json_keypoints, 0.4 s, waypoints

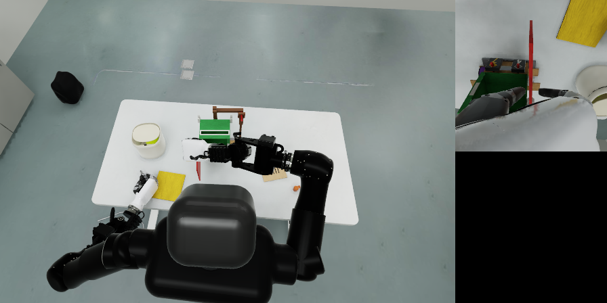R 382 98 185, 31 3 -95, -10 100 0, 17, tips -25 138 199, -32 174 214, -39 127 163, -60 130 156, -82 134 150. L 346 353 -9, 70 46 -54, 55 -83 -1, 44, tips 28 109 189, 29 188 199, 37 127 148, 58 132 141, 79 136 135. Camera -81 -48 1099, 47 2 -88, 4 -100 -1
{"right": {"points": [344.8, 94.7, 299.1, 383.8, 79.9, 185.0, 380.1, 117.0, 185.0], "thumb": [-24.7, 138.2, 198.9], "index": [-32.5, 173.7, 214.2], "middle": [-38.9, 127.3, 162.9], "ring": [-60.4, 130.3, 156.3], "little": [-81.5, 133.8, 150.2]}, "left": {"points": [262.3, 297.4, 55.9, 363.9, 326.3, -9.6, 328.4, 380.0, -9.2], "thumb": [27.8, 109.5, 189.3], "index": [29.2, 188.0, 199.2], "middle": [36.9, 126.8, 148.0], "ring": [58.3, 132.0, 141.4], "little": [79.5, 136.0, 134.9]}}

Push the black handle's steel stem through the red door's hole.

{"right": {"points": [345.0, 94.8, 299.0, 384.1, 77.7, 184.9, 380.0, 119.5, 185.0], "thumb": [-24.7, 138.8, 198.6], "index": [-32.5, 173.4, 214.1], "ring": [-60.3, 130.3, 156.2]}, "left": {"points": [263.3, 299.2, 46.9, 365.0, 325.7, -20.8, 326.2, 383.5, -20.6], "thumb": [27.9, 110.0, 189.3], "index": [29.3, 187.3, 199.3]}}
